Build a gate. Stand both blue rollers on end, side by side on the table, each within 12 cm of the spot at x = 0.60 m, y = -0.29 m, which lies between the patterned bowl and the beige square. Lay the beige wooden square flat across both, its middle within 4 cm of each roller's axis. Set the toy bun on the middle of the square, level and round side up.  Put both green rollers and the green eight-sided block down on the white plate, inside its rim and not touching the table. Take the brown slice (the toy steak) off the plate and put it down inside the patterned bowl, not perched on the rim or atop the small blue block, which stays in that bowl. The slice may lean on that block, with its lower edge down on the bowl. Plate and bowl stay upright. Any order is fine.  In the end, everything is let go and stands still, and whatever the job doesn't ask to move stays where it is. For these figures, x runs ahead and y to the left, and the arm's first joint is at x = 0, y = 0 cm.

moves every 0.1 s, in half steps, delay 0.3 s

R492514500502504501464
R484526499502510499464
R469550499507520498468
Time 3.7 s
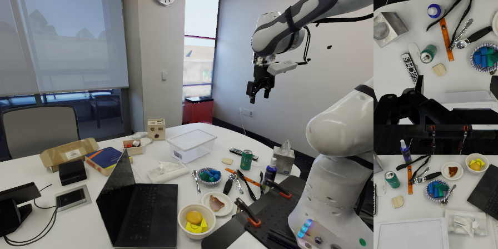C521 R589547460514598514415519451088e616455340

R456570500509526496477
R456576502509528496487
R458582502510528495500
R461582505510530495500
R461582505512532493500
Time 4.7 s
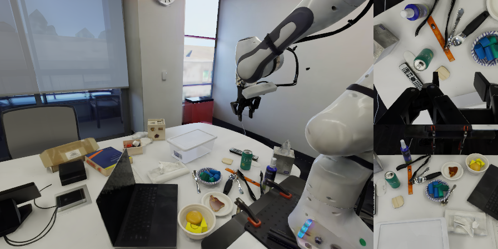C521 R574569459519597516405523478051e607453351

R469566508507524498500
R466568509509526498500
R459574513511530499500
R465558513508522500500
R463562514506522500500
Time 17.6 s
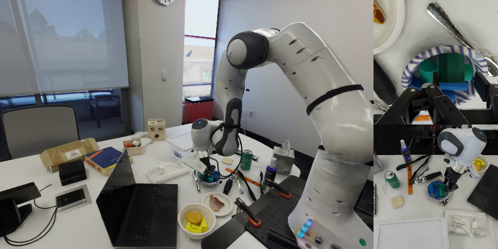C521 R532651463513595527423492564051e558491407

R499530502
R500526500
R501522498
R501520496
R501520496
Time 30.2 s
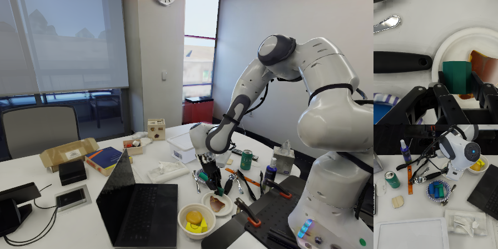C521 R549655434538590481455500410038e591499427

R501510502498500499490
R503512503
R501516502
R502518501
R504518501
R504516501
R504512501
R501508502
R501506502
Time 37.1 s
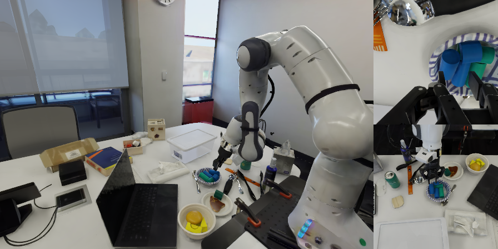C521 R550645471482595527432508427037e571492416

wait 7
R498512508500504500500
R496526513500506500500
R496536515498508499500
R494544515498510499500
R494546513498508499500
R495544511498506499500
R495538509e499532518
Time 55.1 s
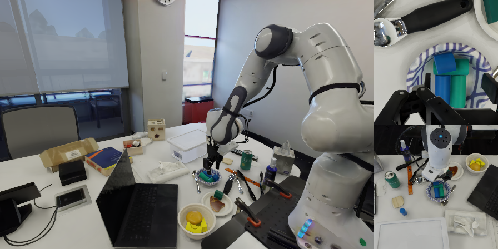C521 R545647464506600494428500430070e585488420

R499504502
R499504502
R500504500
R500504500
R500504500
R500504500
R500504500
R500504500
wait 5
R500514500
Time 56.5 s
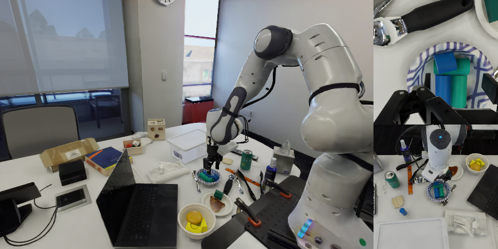C521 R545648464506600494428500431070e585489420

R499528502500496500500
R499538502
R501544504502494501500
R501540504502494501500
R498536506504494501500
R498530506504494499500
R498524506504494499500
R498520506504494499500
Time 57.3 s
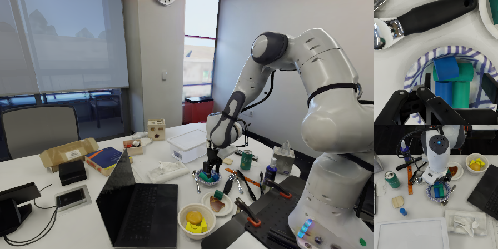C521 R545654463506600492428498430070e584493423

R498518506504496499500
R498516506504496499500
R499516504504496499500
R499514504504496499500
R499514502504496499500
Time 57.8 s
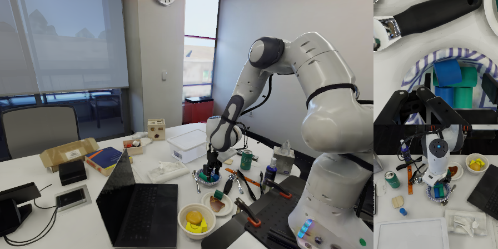C521 R545658463506599492429498430070e583496424

R499510502504496499500
R499508504504496499500
R499504504
R499504504
R499502502
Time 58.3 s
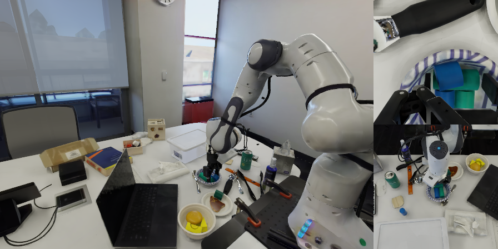C521 R545660463506599492429498429070e583498425

hold
hold
hold
hold
hold
hold
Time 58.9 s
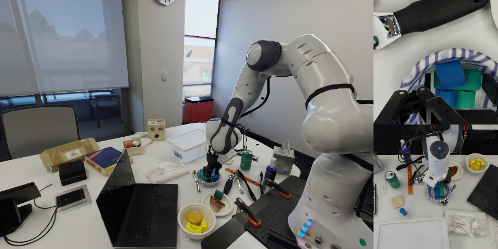C521 R545660464506600494431500428070e582498425

hold
hold
R502500499500500500460
R502500499500500500460
R501500498500500500460
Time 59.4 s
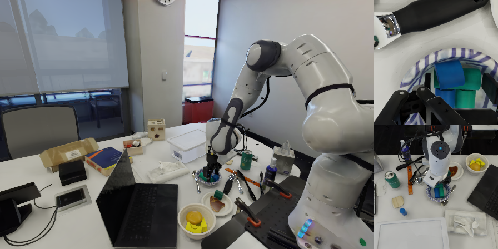C521 R545660464506600494430500428070e582498425

R501500498500500500460
R501500498500500500460
R501500498500500500460
hold
hold
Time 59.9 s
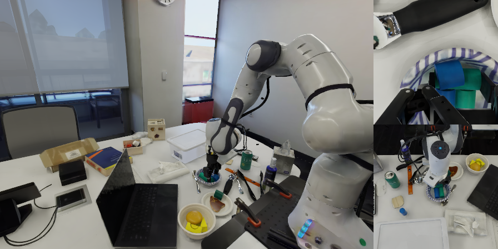C521 R545660464506600494430500428060e582498424

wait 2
R501496496
R504492495
R505478491
R505466489
R505436491
R502410499
R500376492
R505354483497504497490
R516356444494510492490
R524366409491514489490
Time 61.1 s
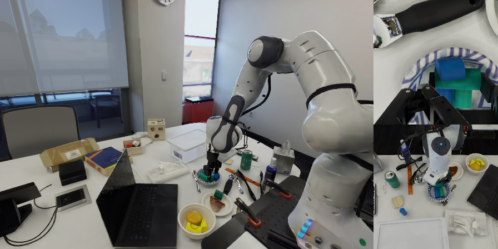C521 R544654464506600496431501428060e583492421

R529400386489516487490
R529428377489516487490
R530448382489516487490
R523464413491512489490
R520472416493512490490
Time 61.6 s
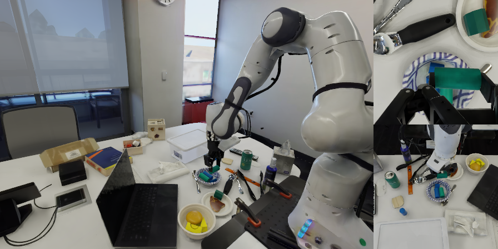C521 R546635452510599493426503432060e586477410

R518478416493514490490
R519482406491514487490
R513482425493512490490
R512498431495510490490
R513514433495510490490
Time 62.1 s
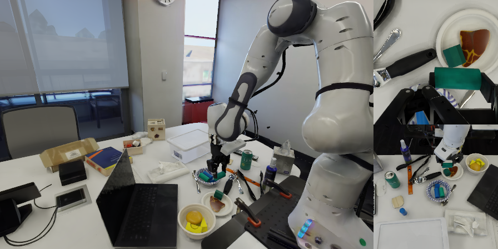C521 R549634435515598488422504438060e585472404

R513526433495510490490
R510548443496510493490
R504566456495508494490
R502576465497506497490
R498568477497504497490
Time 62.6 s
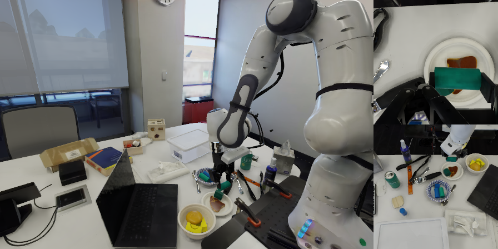C521 R552638421520597483418507443060e581473403

R496562486
R492554498
R491546504500502500490
R492540506
R491528508
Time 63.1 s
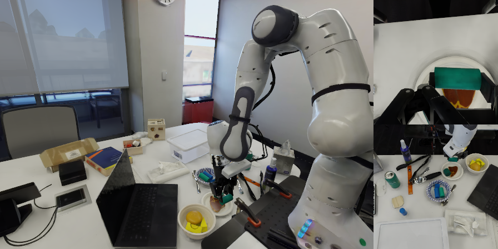C521 R553649414521596481417507445060e575479408

R493524510
R490522512
R490516512
R491516510
R491518510
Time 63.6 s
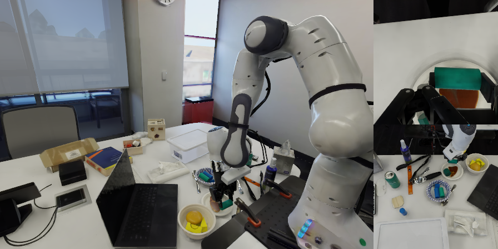C521 R554654413521596480416507446060e571484410

R493518510
R493518510
R493516510
R491514510
R491510510
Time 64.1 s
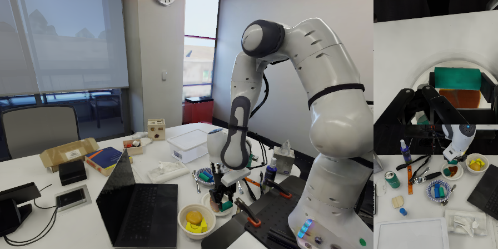C521 R554656413521596480416507446060e570486411

R491508510
R490506512
R490504512
R493504510
R496502505
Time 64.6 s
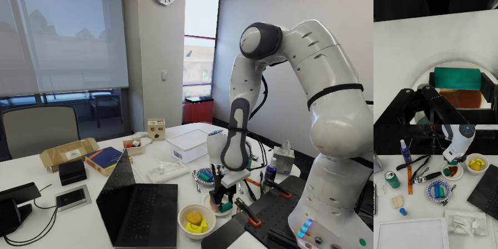C521 R553658413521596480416507446060e569487412

hold
hold
hold
hold
hold
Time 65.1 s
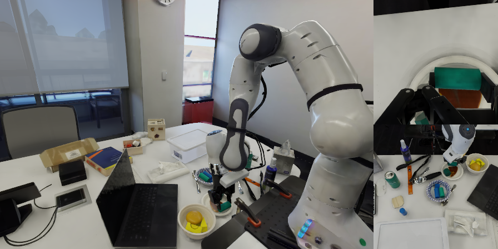C521 R552658415520596481416507446060e569488412

R501498498499500498514
R501498498499500498510
R501498498499500498510
hold
hold
hold
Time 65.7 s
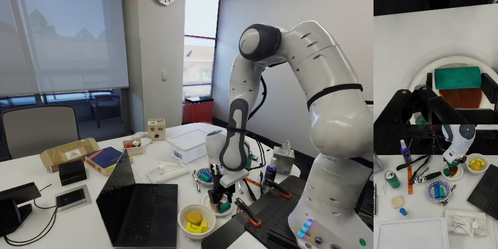C521 R553658415521596481416508446070e569488412

hold
hold
hold
hold
hold
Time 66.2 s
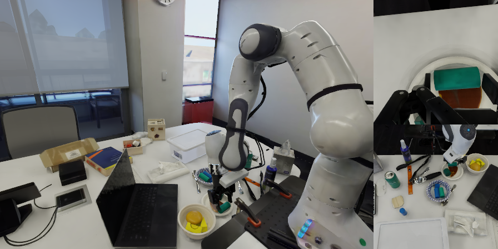C521 R552658414522596480417508445070e569487412

R500488500
R500478500
R499450504501506502500
R498420508501512502500
R496410522503524503500
R495410532503534505500
R494434548505542506500
R491460560505548506500
R489482566505552506500
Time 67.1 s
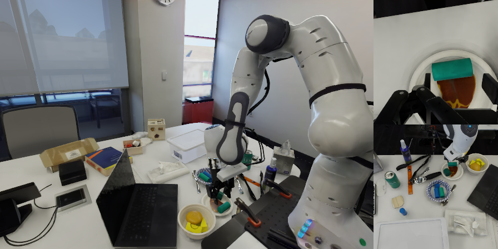C521 R549649418519596480412508454070e574482410

R481496572505554506500
R476504576505554506500
R472510577505554506500
R470516577505556506500
R469518579505556506500
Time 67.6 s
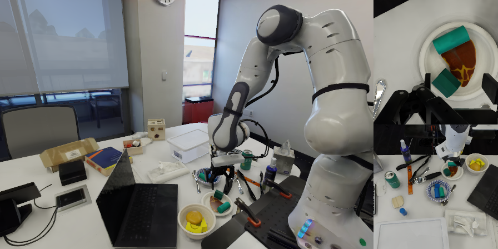C521 R547644430509597480401506484070e580478409

R469520580505556506500
R470520583505556504500
R471522585507556504500
R475522586508556502500
R479524588508554502500
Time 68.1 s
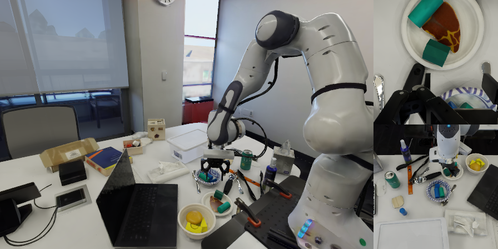C521 R542644444501598482402504519070e581481413

R483524582508550500500
R484524568508540500500
R486522556506534500500
R488520549506528500500
R492520543506524500500
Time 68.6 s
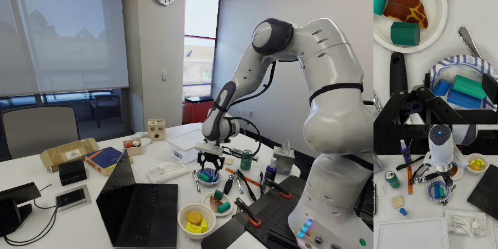C521 R537645458495599486413502549070e580485416

R497518541506520500500
R498518535506518500500
R502518530504514499500
R500518529505514497500
R500518529505514497500
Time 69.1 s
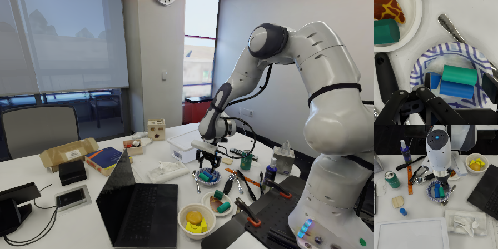C521 R534646464493599488421501561070e578488417

R500516529505514497500
R502516523504510499500
R505514518504506499500
R509514513
R511514513
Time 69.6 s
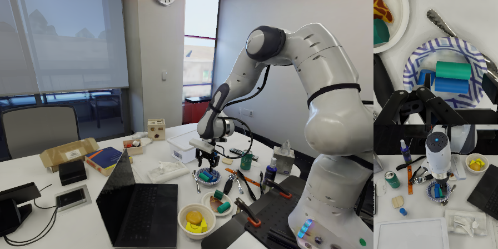C521 R533646467492599490426501567070e577489417

R509514511
R509514511
R505514510
R502510509
R500506506
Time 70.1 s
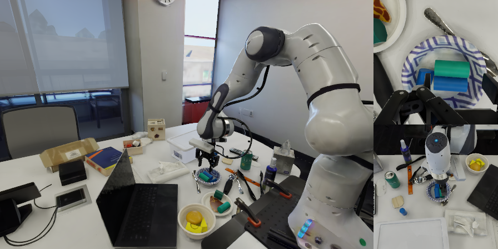C521 R534647468493599490427501568070e576490417

hold
hold
hold
hold
hold
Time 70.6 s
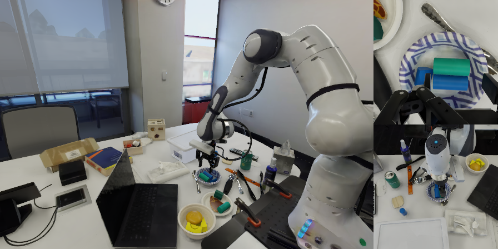C521 R534648469493599492427500569070e575491418

hold
R499512498
R496526499500502500500
R494536498
R494540498501502498500
R494540498
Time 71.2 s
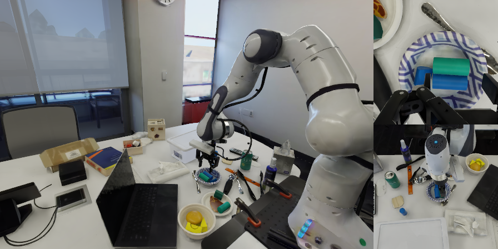C521 R534649469493599492427500568070e575492418

R494536500
R496530501
R495526503
R497522503
R498520501
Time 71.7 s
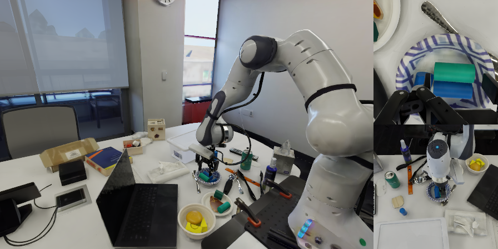C521 R534655468493599492427500568070e573495420

R498518501
R498518499
R498516499
R499516498
R498512499
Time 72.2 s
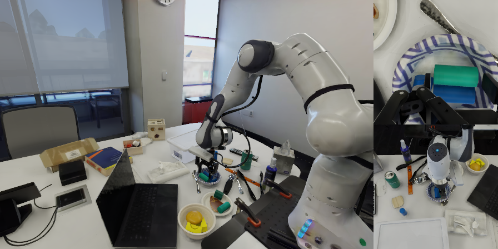C521 R534658468493599492427500568070e572498421

R498508499
R498504499
R496504499
R496502499
R498502499
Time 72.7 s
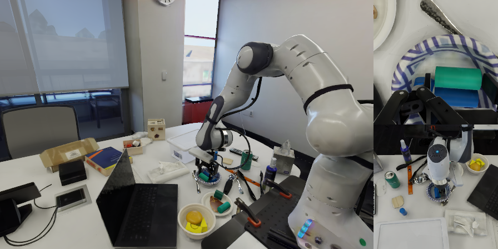C521 R534660468493599492427500568070e572499421

hold
hold
hold
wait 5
R500500500502500501460
R500500500502500501460
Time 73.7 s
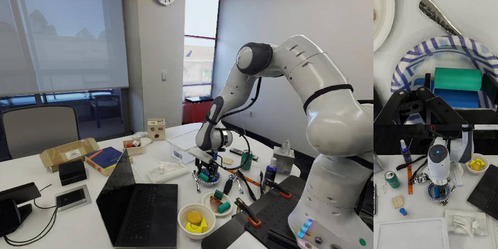C521 R534660468493599492428501569070e572500421

R500500500500500500460
R501500498500500500460
R501500498500500500460
R501500498500500500460
hold
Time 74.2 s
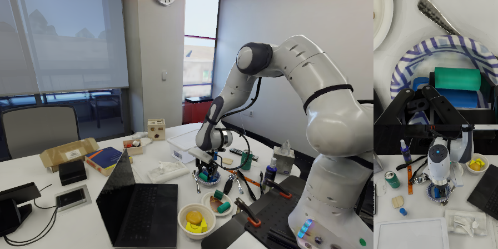C521 R533660468493600493428500569060e572499421

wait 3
R501494496
R504486495
R504460493500496500490
R505434491500494500490
R505398489498484499490
R506370487496476499490
R508376473492462498490
R511394462490454497490
R517432449490446499490
